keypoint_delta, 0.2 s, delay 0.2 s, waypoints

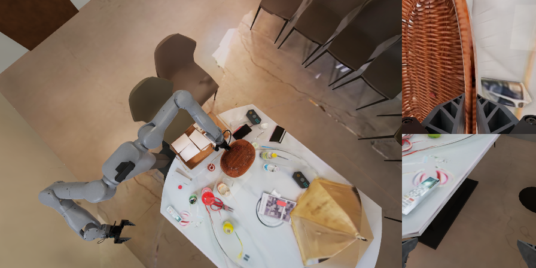R -480 1242 -489, 78 57 -26, -30 -3 -95, 82. L 204 1303 81, 49 77 -40, -60 63 49, 7. Camera 1427, 0 99 15, 100 0 0

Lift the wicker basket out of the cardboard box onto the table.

L548551420508494496500502504
